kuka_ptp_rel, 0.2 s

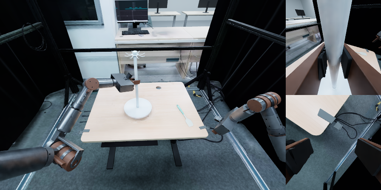R joints -80 53 103 -120 40 114 -20, 576 -445 77, 30 1 -95, 63 -75 19, 72. L joints -126 -99 103 -84 -38 54 32, 797 36 257, 50 -82 -27, -85 -52 0, 20. Torso joints 348. Base. Camera 150 -3 696, 76 0 -65, 0 -100 -1

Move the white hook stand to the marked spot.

L: PTP_REL {A1 2.08, A2 2.87, A3 -1.58, A4 -4.36, A5 -4.11, A6 3.40, A7 0.50}
L: GRIP(0.0)
SET_base({forward 0.1, left 0.0, turn_left -0.20})
